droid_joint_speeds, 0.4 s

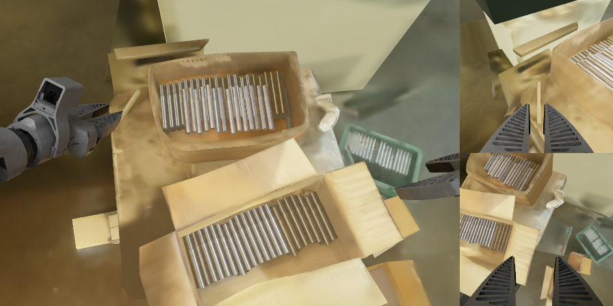R joints 51 -78 -106 -99 71 -69 32, 498 -355 922, 14 28 -95, 50 -85 -17, 71. L joints -34 40 123 -69 -95 14 -4, 721 170 785, 54 -34 -77, -54 -84 0, 26. Base. Camera 374 -16 1508, 31 -6 -95, -10 -99 3

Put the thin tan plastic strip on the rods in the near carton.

[0.00, 0.00, 0.00, 0.00, 0.00, 0.00, 0.00, 0.40, 0.20, -0.30, -0.05, 0.48, -0.01, -0.04, -0.15, 0.78, 0.000, 0.000, 0.000]
